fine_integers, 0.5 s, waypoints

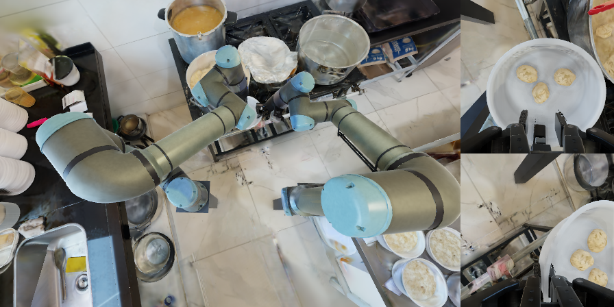R 388 -23 140, 7 39 -92, 14 91 40, 9. L 392 52 210, 0 -24 -97, 100 -7 2, 35. Camera -69 90 986, 29 3 -96, 3 -100 -3
38828,-2305,13991,2396,30320,6263,923,39235,5213,20992,21588,20187,-2457,3532

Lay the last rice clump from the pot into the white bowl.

39463,-3556,14204,3046,30192,6145,868,39239,5208,21808,21573,20185,-2437,3493
